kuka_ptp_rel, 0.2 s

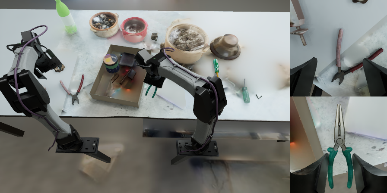R joints 42 104 89 -62 23 61, 304 -85 123, 41 -14 -90, -37 -93 -2, 43. L joints 23 104 89 -51 -9 -20, 364 485 131, 30 31 -90, 71 -70 0, 83. Camera -150 -46 845, 46 1 -89, 2 -100 0

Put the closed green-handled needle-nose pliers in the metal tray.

R: PTP_REL {A1 2.80, A2 4.80, A3 6.80, A4 -2.83, A5 0.67, A6 2.41}
R: GRIP(0.0)
L: PTP_REL {A1 4.01, A2 2.31, A3 2.98, A4 -1.44, A5 1.13, A6 1.57}
L: GRIP(84.3)
